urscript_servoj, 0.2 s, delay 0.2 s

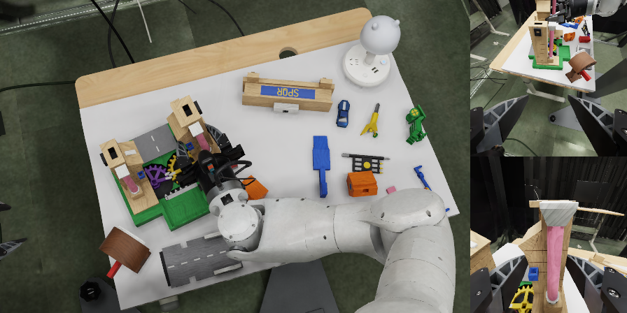R joints -50 -56 -5 -88 54 -17 -56, 492 -61 178, 95 17 -27, 20 -97 10, 56. L joints 73 -26 -65 -77 -16 3 -72, 390 327 222, 15 -61 -78, -97 -25 1, 69. Camera 83 -37 1230, 31 -8 -95, -26 -96 0
servoj([-0.8647, -0.9806, -0.0910, -1.5296, 0.9340, -0.2918, -0.9718]) # right
rq_move(76) # right
servoj([1.2819, -0.4538, -1.1422, -1.3525, -0.2844, 0.0444, -1.2581]) # left
rq_move(33) # left

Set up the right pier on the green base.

servoj([-0.8834, -1.0130, -0.0960, -1.4595, 0.9265, -0.3295, -0.9507]) # right
rq_move(206) # right
rq_move(31) # left
